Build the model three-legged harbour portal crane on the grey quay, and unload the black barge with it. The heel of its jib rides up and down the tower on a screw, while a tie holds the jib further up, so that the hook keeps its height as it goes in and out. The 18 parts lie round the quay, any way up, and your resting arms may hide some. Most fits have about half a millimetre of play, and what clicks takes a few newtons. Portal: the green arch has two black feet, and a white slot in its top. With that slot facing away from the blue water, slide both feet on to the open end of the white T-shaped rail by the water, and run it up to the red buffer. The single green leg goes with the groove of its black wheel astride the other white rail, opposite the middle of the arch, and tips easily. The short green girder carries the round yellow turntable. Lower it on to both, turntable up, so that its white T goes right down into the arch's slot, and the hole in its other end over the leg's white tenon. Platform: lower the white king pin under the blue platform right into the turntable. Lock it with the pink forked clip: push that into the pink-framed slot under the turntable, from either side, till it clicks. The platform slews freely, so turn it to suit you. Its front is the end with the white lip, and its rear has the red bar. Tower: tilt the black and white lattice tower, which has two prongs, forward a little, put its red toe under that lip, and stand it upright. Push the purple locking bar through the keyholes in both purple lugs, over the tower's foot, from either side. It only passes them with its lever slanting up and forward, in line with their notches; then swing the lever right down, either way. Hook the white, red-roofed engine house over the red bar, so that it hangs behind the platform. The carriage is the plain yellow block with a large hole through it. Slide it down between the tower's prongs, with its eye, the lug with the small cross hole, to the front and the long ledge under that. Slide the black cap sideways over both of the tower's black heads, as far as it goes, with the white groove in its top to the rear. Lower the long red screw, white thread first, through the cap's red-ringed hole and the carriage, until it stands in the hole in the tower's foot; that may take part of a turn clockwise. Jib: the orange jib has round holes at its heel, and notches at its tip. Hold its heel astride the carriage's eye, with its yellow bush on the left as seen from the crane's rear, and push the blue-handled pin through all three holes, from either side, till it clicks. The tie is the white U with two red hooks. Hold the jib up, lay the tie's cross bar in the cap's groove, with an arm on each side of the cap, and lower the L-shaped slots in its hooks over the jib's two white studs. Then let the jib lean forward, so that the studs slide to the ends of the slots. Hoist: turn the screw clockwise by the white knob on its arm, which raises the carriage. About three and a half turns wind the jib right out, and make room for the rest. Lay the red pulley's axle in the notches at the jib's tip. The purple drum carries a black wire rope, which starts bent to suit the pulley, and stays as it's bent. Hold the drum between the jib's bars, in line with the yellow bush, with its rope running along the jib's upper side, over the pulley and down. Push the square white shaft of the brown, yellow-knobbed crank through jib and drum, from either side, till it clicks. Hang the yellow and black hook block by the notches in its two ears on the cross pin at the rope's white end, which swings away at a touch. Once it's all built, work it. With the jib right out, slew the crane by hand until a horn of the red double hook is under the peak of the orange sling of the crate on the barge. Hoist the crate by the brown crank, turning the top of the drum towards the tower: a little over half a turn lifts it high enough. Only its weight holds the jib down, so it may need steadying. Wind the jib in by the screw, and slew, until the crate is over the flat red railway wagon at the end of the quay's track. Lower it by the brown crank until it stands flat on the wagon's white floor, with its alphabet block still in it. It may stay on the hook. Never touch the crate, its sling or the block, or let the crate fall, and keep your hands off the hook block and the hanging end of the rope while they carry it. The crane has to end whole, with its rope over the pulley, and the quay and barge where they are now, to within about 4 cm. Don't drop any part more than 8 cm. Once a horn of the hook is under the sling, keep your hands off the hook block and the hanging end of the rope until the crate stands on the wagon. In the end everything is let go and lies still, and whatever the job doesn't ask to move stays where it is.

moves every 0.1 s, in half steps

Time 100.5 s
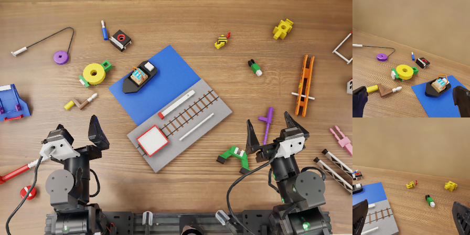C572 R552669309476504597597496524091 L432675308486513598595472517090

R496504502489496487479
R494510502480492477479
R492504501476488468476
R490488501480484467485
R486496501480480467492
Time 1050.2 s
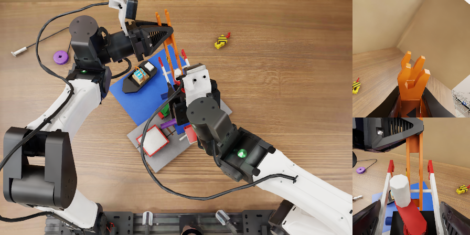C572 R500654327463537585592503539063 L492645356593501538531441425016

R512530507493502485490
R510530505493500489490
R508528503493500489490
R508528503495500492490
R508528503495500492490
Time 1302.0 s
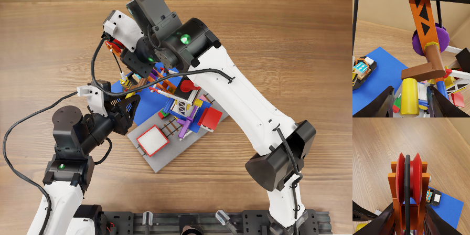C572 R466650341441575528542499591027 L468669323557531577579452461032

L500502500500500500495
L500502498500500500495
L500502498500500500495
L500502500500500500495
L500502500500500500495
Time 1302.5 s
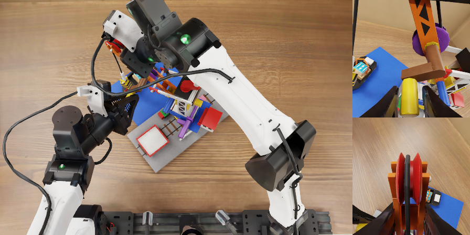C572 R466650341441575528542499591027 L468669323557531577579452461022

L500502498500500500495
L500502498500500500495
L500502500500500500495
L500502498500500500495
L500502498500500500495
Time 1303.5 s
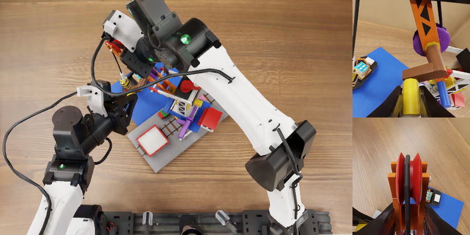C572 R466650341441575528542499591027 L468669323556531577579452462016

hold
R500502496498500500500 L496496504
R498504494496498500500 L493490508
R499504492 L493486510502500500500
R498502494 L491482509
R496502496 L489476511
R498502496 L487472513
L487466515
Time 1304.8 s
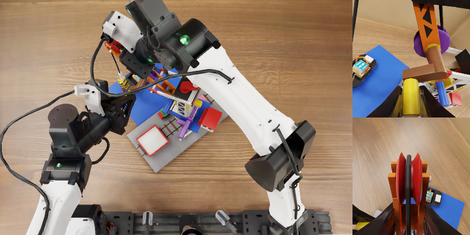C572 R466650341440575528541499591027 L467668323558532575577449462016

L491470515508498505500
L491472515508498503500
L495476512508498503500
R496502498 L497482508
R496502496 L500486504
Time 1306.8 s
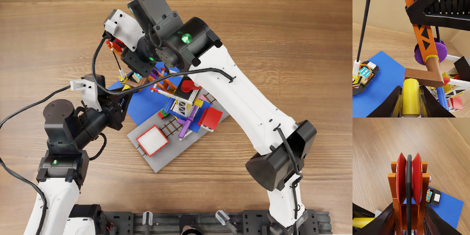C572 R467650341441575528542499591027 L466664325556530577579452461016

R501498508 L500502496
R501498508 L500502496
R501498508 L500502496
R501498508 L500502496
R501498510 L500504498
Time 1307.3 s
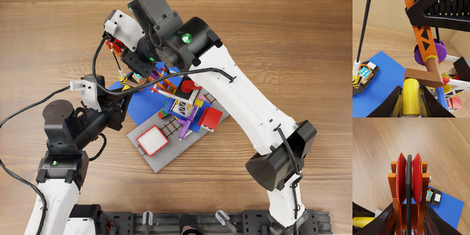C572 R467650341440575528541499591027 L466664324556530577579452461016

R501498510 L500504498
R503500508 L500504498
R503500508 L500504498
R504500506 L500504498
R502500504
R502500504
R502500504 L500504498
R502500504
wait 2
L500504498
hold
R500500502502504498500 L500504500498502500500
R498500502 L502504502
R503500510502508498500 L502504506498506502500
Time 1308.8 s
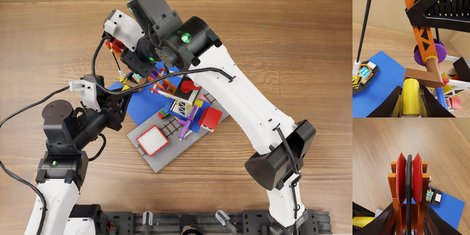C572 R467650341440576527541500591027 L465664324557530577578451461016

R511500519502512500500 L501502512500510502500
R512500523502518500500 L503502516500514502500
R512500523502518500500 L503502518500516502500
R514502523502520498500 L505502520502518502500
R516500523502520500500 L505502520502518502500
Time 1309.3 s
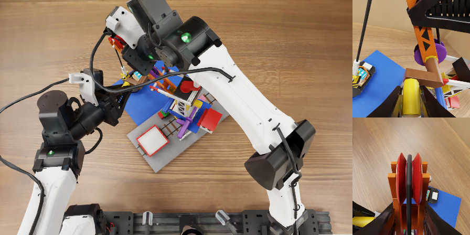C572 R468650343443576532548499588027 L465664327563531571574450456016

R513500521502516500500 L505502516502514504500
R513502519500514500500 L505502514504512504500
R513500517502514500500 L505502514504512504500
R513500517502514500500 L505502514502510502500
R511500515502512500500 L505502512502510502500
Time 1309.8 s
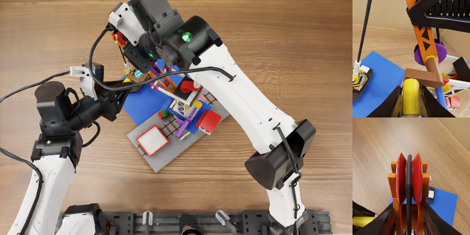C572 R469650345445576536554499584027 L466664329567531567572450451016

R509502513500510500500 L503502508502506502500
R507502511500508500500 L504502506
R507500509502506500500 L504502504
R507500509502506500500 L504502504
R507500509500506500500 L504502504
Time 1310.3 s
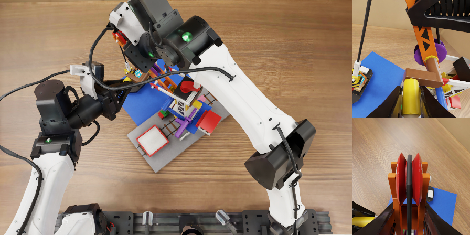C572 R469650346446576536555499584027 L466664330568530567571451450016

R506500506 L504502504
R506500504
R504500504
hold
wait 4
R504500504500504500500 L500502504500502500500
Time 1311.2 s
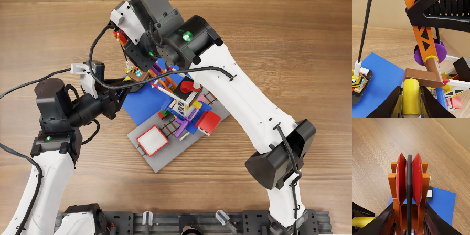C572 R470650347446576537556499583027 L466664330569530566571451449016

R506500504 L500502504
R506500506500506500500 L500502506498506500500
R506500506502506500500 L502500506500508500500
R506500506502508500500 L502500506500508500500
R506500504500506498500 L502500504500508500500
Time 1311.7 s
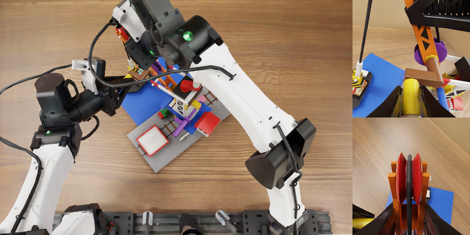C572 R471650349448575540560499580027 L466664332571531564569452446016

R510498503500506498500 L504498504500510500500
R508496505500506498500 L504498504498510500500
R508498503500506498500 L504498504500510500500
R508498503500506498500 L502498504500510498500
R508496503500506498500 L502498502500508498500
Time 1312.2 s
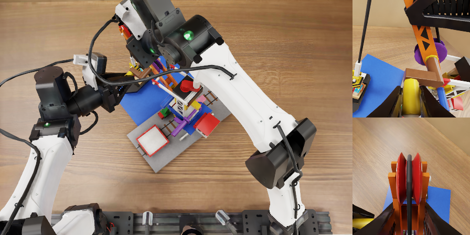C572 R472650350450575543564499576027 L467664334574531560566452443016

R506498500 L502498502498508498500
R504496500 L502498500498506500500
R504498498500502498500
R502496498
R502498496 L500498496
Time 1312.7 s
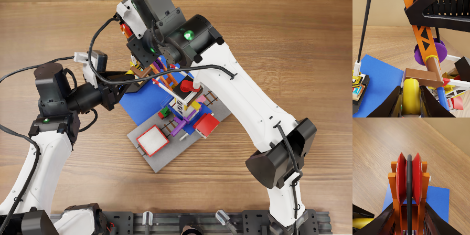C572 R473650351451575544566499575027 L467664335575531558565452442016

R502496496 L500498496
R502498496 L500498496
R502496498
R502496498
hold
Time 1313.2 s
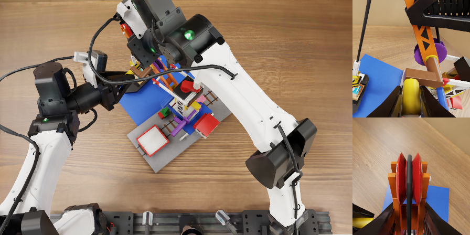C572 R473650350451576544566499575027 L467664334575531558565452441016

hold
hold
R494500494500498500500 L502490502
R489502487498496502500 L502482506502502500500
R489502489 L506474504
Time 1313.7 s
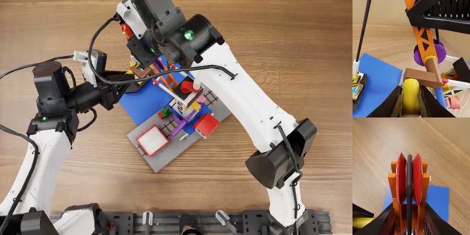C572 R473650350451576544566499575027 L467664334576532557564450442016

R493502491 L508472503
R493502491 L508474503506502500500
R493502491 L508470503506502500500
R492502493 L508466501506500500500
R492502493500496500500 L508466499508500501500
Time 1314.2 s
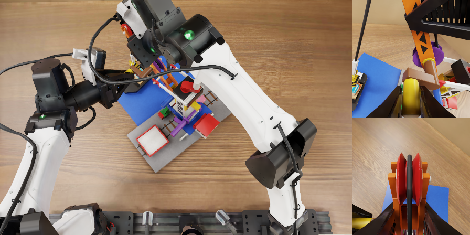C572 R473650350452576544567499575027 L467662334576532556564449443016

R492502493 L510464497508500501500
R492502493 L512460495510500501500
R492502493 L514460495510500501500
R492502493 L512464495508500501500
R494502496 L512472497506500500500
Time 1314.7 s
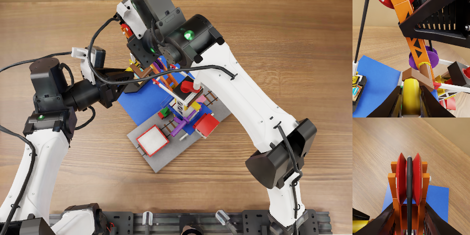C572 R473650350452576544566499575027 L467660334576532557564450442016

R494502496 L512476497
R494502496 L512476497506500500500
R496502496 L512476497
R496502496 L510480499
R496502496 L506488500
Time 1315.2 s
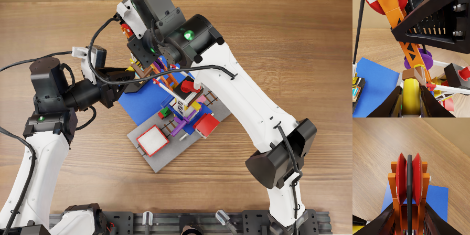C572 R473650350452576544567499575027 L468658334576531557565451441016

R494502496 L504494500
R494502496 L502494500
R494502496 L502494502
R494502496 L502494502
R494500496 L502496502
R494502496 L500496500
R494500496 L500496500
R496500496 L500496500
R496500496 L500496500
R496500496 L500496500
R496500496 L500496500
R496500496
R496500496
R496500496
R496500496 L506492494
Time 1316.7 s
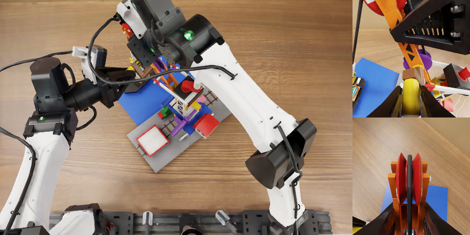C572 R473650351452576545567498575027 L469657334576531558565451441016

R494500496 L509486491
R494500496 L509488491
R494500496 L509494491
R496500498 L509496489
R496500498 L511496489
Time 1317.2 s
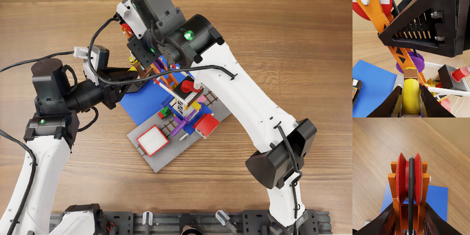C572 R473650350452576545567498575027 L470655332576530558565453440016

R496498498500498502500 L511498487
R496498498 L513500485
R496498498 L515500483
R496500498 L515502483
R494498496 L513502483
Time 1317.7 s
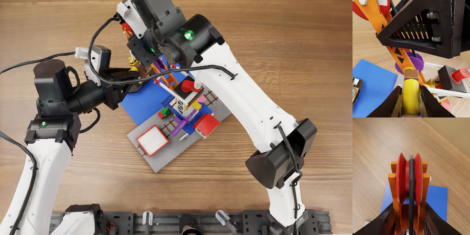C572 R473650351452576545567498575027 L471655332574532560567453442016

R494500496 L513504483498506496500
R494500496 L513504483498506496500
R494500496 L513504483498506496500
R496500496 L513504483498506496500
R496500496 L513504483498506496500
R496500496 L513504483498508496500
R496500496 L513504483498508496500
R494500496 L513504483498508496500
R496500496 L513504483498508496500
R496500496 L513504483498508496500
R496500496 L513504483498508496500
R494500498 L509502487498508496500
R494500498 L505502488498508496500
R494498498500500504500 L509502485498508496500
R494498498 L515502483498508496500
R494498498 L515502483498508496500
R494498498 L513502483498508496500
R494498498 L513504483498508496500
R494498498 L513504483498508496500
R494498498 L513504483498508498500
R494498498 L513504483498508498500
R494500498 L513502483500508496500
R494500498 L513504483498508496500
R496500498 L513504483498508496500
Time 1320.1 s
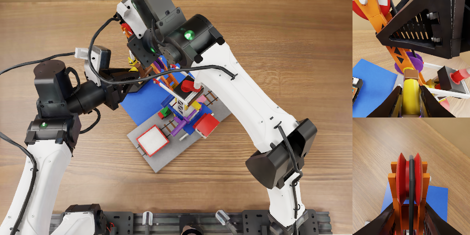C572 R473650350452575544566498575027 L471655332573532560567452443016

R496500498 L513504483498508496500
R496498498 L513504485498508498500
R496498500 L511504487498508498500
R496498500 L509504491498508498500
R496498500 L507504492498506498500
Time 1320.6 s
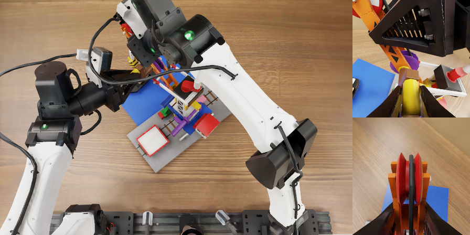C572 R473650350451575544566499575027 L472654330575531559565452442016

R496498500 L504504494
L502506496
L502504498
L500504500
L500504500
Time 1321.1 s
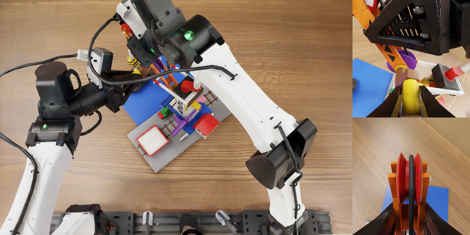C572 R473650350451575544566499575027 L473654330576531557564451441016

L500504500
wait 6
R504500502 L500504500
R508500505500502498500 L500506498
R512500507 L500504498500498502500
R510498507 L500504498
R510498507 L498504498
R510498507 L498504500
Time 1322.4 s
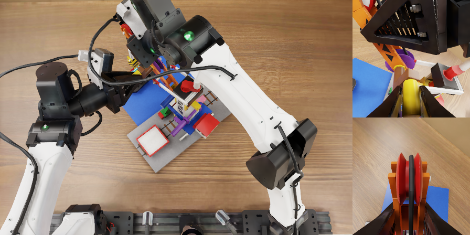C572 R473650350451575544566499575027 L473654329576531557564451440016

R510498507 L498504500
R510498507 L498504500
R510498507 L496504502
R510498507 L496504504
R508498507 L496502504
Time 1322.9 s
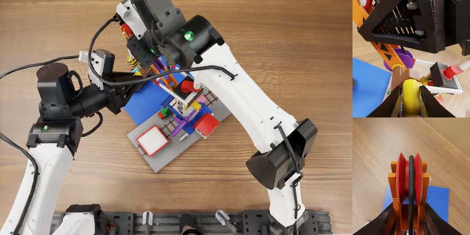C572 R473650350451575544566499575027 L474655329577531557564452440016

R508498507 L494504504
R508498507 L494504504
R505500508 L494504506
R505500508 L494504506
R505500508 L496504504
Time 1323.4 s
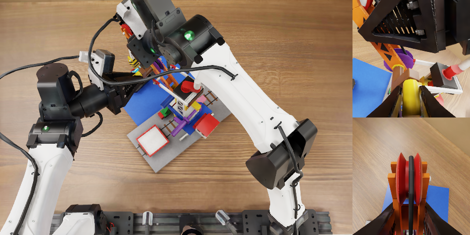C572 R473650350451576544566499575027 L474654329577530557564452440016

R506500506 L496504504
R506500506 L496504504
R506500506 L496504504
R506500506 L496504504
R506500506 L496504504
R506500506 L496504504
R504500504 L496504504
R502500502 L496504504
L496502504
L496502504
L496502504
L496502504
L496502504
L498502504
L498502502
L498502502
L498502502
hold
R496498498 L508502497
R490496493500498502500 L517502491
R492496497 L519506489
R494496498 L521510483
R492496495 L523514482
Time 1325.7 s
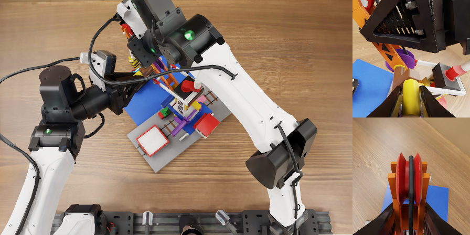C572 R473650350451576544566499575027 L474655329574531560567454441016

R492494495 L526518478494506496500
R492494495 L524520478494506496500
R492494495 L526524478492508495500
R492494495 L526528478492508497500
R492494495 L524528478492508497500
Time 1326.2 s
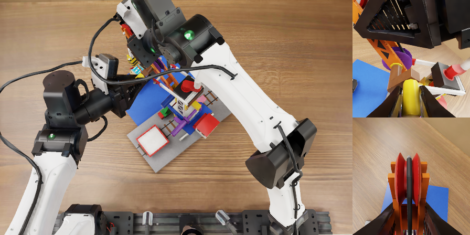C572 R473650350452576544566499575027 L475655328573530561567455441016

R494494496 L523528480492508497500
R494494496 L519524483492506497500
R494494496 L517522485490506497500
R494494496 L515522487490506497500
R494494496 L515522487492506497500
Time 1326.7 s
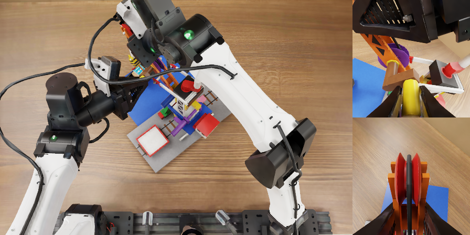C572 R473650350452576544566499575027 L476656327574530560566454441016

R494494496 L513520489492506497500
R494494496 L509514493494504500500
R494496496 L504506496
R496496496 L502504498
R496496496 L502504498
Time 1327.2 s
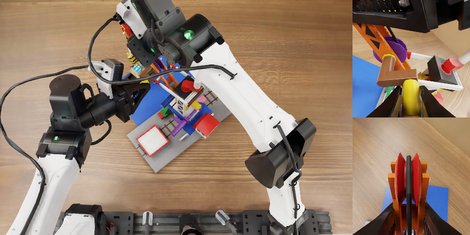C572 R473650350452576544566499575027 L478658326575531558565452441016

R496496496 L502504498
R496496496
R496496496
R496496496
R496496496
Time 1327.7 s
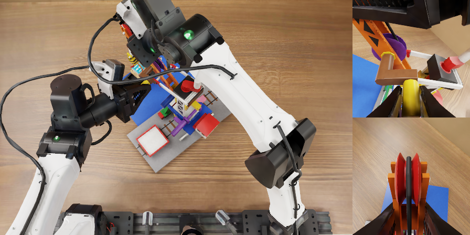C572 R473650350452576544566499575027 L478659325576531557565451441016

R496496496
R496496496
R498496496
R498496496
R498496496
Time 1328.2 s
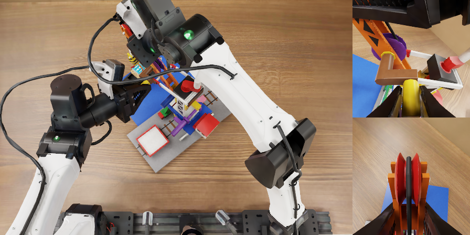C572 R473650350452576544566499575027 L478659325576531557565451441016

R498498496 L500506500
R498500496 L502514500
R498500496 L502516500
R498500494 L500520500
R498500494 L498522502
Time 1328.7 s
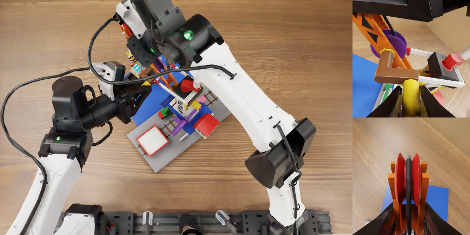C572 R473650351452576544566499575027 L478660325576531557564451441016

R498500494 L496522502
R500500494 L494522504500496500500
R500500494 L492522505
R500500494 L492520505
R500500494 L492516505
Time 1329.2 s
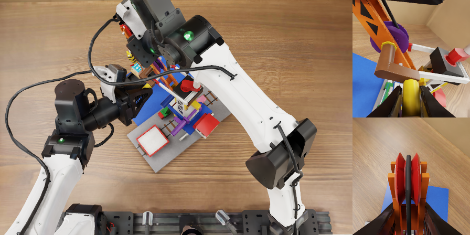C572 R473650350451575544566498575027 L478663325577530557564451440016

R500500494 L491512507
R500500496 L491508507
L489508507
L489506507
L489506507
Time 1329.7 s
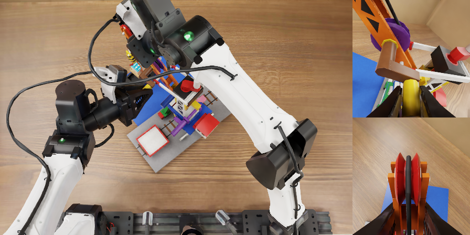C572 R473650350451575544566498575027 L479664325577530556563451440016

L491504507
L492504505
L494502506
L494502504
L496500504
L496500504
L496500502
L496500502
L498500502
L498498502
L498498502
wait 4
R504500502
R510500507500504498500 L498498500
R511502511
R511500511
R509500511
R511500511
R511500511
R511500511
R511500511
R509500511
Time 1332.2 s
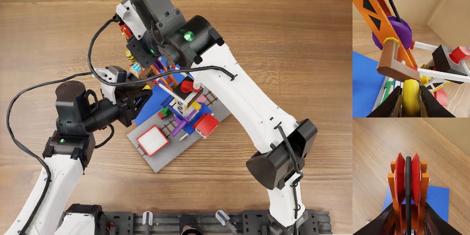C572 R473650350451575544566499575027 L478665325576531557564451440016

R509502511
R509502511
R507502511
R507502511
R507502511
R507504511
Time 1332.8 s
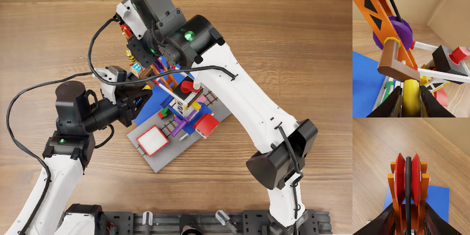C572 R473650350451575544566499575027 L478664325576531557564451441016

R505504508
R505504508
R505504508
R505504508
R506504506
R504504506
R504504506
R502504504
R502504504
R502504504
R502504504
R502504504
R502502504
R502502504
R502502504
R502502504
R502502504
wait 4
L500500500500502500514
L500498500500500500511
L504496498
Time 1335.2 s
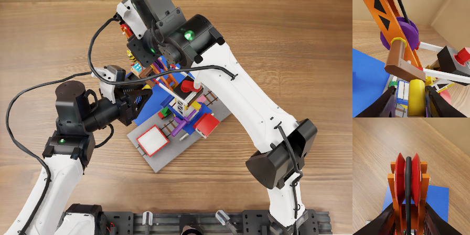C572 R473650350451576544566499575027 L477665326574532559566452443028

L506494494
L506494494
L506494494
L506496494
L506496496
L504496496
L504496496
L504496496
L504496496
L504496498
L502496498
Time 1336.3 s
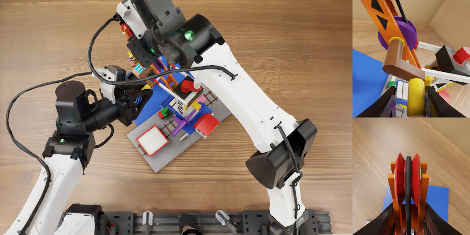C572 R473650350451576544566499575027 L477665325575531558565452442027

L502496498
hold
hold
hold
hold
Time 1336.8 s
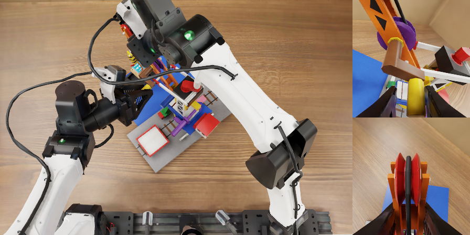C572 R473650350451576544566499575027 L478665325575531558565451442027

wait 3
L491494491
L479492482
L473486480
L475484480506502500500
L479488482506504500500
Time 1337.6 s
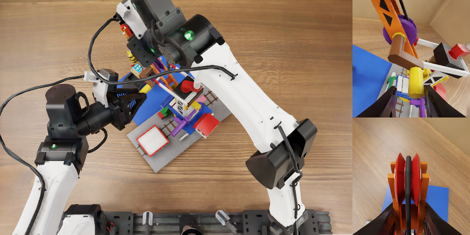C572 R473650350451576544566499575027 L474664322575532558565450443027

L483488485506504500500
L487490487506504500500
L487490487
L487490489
L487490489
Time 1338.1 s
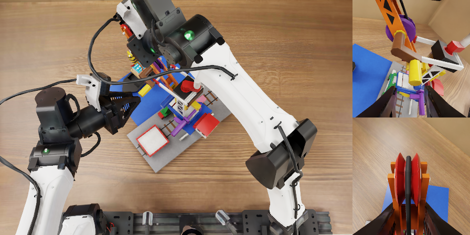C572 R473650350451576544566499575027 L470662319575531558565450443027

L491490491
L494494496
L498496498
hold
hold
